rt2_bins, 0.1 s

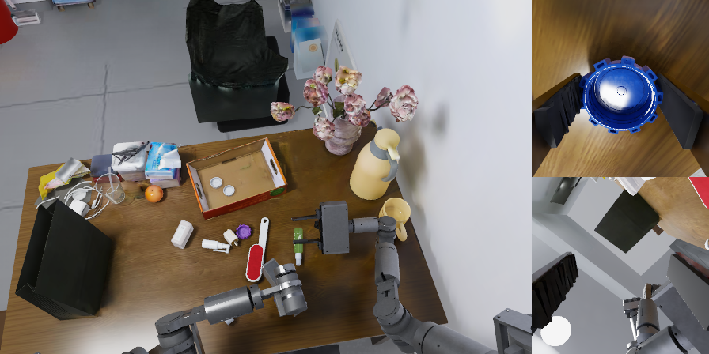R 503 -104 158, 0 100 0, -77 0 -64, 70. L 323 -45 34, 0 0 -100, -86 -50 0, 52. Camera 18 10 1381, 49 -2 -87, -8 -100 -2

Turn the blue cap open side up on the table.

0 128 128 128 128 128 128 70 128 128 126 128 128 128 143
